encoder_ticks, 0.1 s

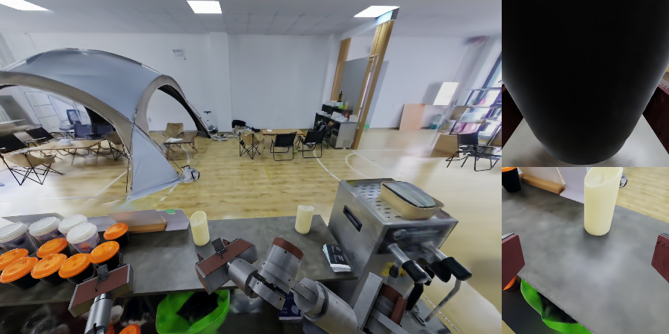R joints 144 -102 -142 -102 12 86 32, 432 125 181, 69 53 -50, 61 -79 0, 84. L joints -70 -67 120 -110 82 65 -98, 488 555 45, 86 51 -6, 51 -86 0, 66. Torso joints 264. Base. Camera 49 1 678, 90 0 -44, 0 -100 0
3690,887,431,885,2184,3032,2415,84,1255,1283,3413,793,2981,2790,932,66,264,0,0,2048

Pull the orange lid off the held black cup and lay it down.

3690,887,431,885,2184,3032,2415,84,1256,1283,3413,788,2979,2792,937,64,264,0,0,2048
